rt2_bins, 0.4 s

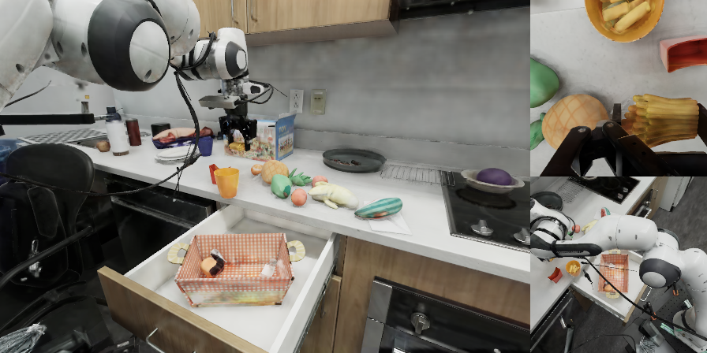R 694 342 332, 5 3 -100, -20 98 1, 67. Camera 169 -334 556, 64 67 -36, 72 -69 -1

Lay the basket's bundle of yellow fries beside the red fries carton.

0 137 148 90 132 127 99 178
